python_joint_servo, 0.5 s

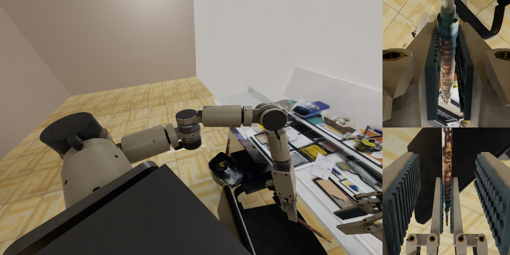R joints 36 113 85 35 -147 -94 -81, 404 -153 321, -23 24 -94, -97 -13 21, 29. L joints -8 113 -11 -36 74 -74 22, 378 -80 245, -12 -51 -85, 97 13 -21, 7. Base. Head 46 43. Camera 104 39 712, 49 57 -66, 71 -70 -7
right.servo_j([0.632, 1.965, 1.477, 0.616, -2.561, -1.634, -1.417])
right.gripper.move(0.029)
left.servo_j([-0.140, 1.977, -0.185, -0.621, 1.297, -1.300, 0.383])
left.gripper.move(0.007)
base.move(0.000, 0.000, 0.000)
head.move(0.798, 0.751)

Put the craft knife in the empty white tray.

right.gripper.move(0.030)
left.gripper.move(0.001)
base.move(-0.001, 0.000, -0.049)
